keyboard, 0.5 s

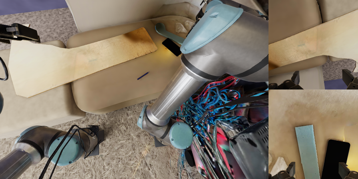R 433 613 610, -2 100 7, -60 4 -80, 88. L -348 329 266, -6 88 46, -99 -2 -10, 88. Camera 743, 6 96 29, 100 -6 0

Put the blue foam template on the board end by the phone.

R> d2 f38 w11 k2 q3
